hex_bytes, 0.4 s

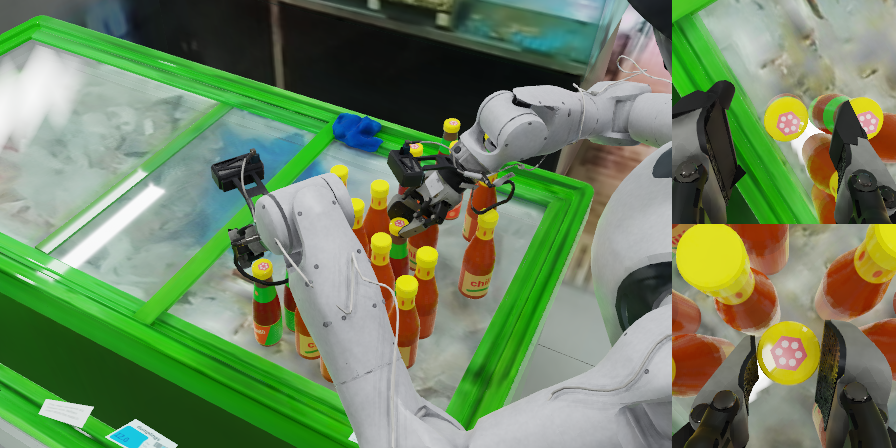R 107 767 824, -69 70 -21, -29 0 96, 34. L -118 710 726, -33 75 58, 87 0 50, 50. Camera 998, 0 68 73, 100 0 0

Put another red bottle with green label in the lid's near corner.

93B8105E48017FF7FCD4A6B57FE963802802804986
